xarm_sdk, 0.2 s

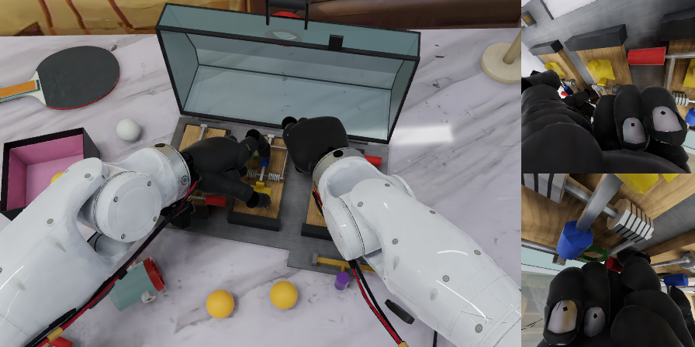R 569 -37 19, 22 26 -94, -97 17 -18, 9, tips -49 -118 188, -38 -135 192, -50 -116 104, -25 -109 113, -14 -107 107. L 489 37 56, -15 -71 -69, 98 1 -22, 71, tips -44 95 213, -29 179 219, -23 116 122, -2 109 119, 11 106 111. Camera 158 -5 698, 47 4 -88, 2 -100 -4
right.set_servo_cartesian([568.7, -37.3, 19.4, -169.3, 17.0, -96.9])
right.set_gripper_position(85)
right.move_thumb(-48.9, -117.8, 188.4)
right.move_index(-38.2, -134.7, 192.4)
right.move_middle(-49.7, -115.7, 103.7)
right.move_ring(-25.4, -108.5, 112.8)
right.move_little(-14.1, -106.5, 107.5)
left.set_servo_cartesian([489.2, 37.1, 56.4, -162.2, 43.4, 103.2])
left.set_gripper_position(639)
left.move_thumb(-44.2, 95.1, 213.5)
left.move_index(-28.8, 178.7, 218.8)
left.move_middle(-23.3, 116.2, 121.6)
left.move_ring(-2.4, 109.4, 119.2)
left.move_little(11.2, 106.1, 111.4)

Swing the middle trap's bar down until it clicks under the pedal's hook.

right.set_servo_cartesian([568.8, -37.2, 19.6, -169.2, 17.0, -96.8])
right.set_gripper_position(0)
right.move_thumb(-49.5, -118.3, 188.2)
right.move_index(-38.3, -135.0, 192.6)
right.move_middle(-49.8, -115.8, 103.6)
right.move_ring(-25.4, -108.6, 112.7)
left.set_servo_cartesian([486.1, 37.3, 50.9, -162.1, 43.2, 103.1])
left.set_gripper_position(661)
left.move_index(-28.6, 178.4, 218.8)
